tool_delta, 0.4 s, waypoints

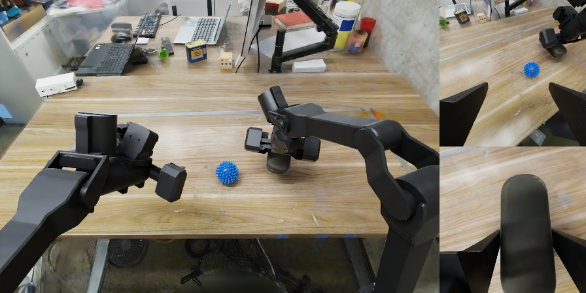R 160 562 510, 11 87 48, 97 1 -24, 61. L -126 438 368, 42 59 69, 85 0 -52, 86. Camera 632, -1 73 69, 100 2 0

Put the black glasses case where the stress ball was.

R598578558498498501460 L500500500500500500500
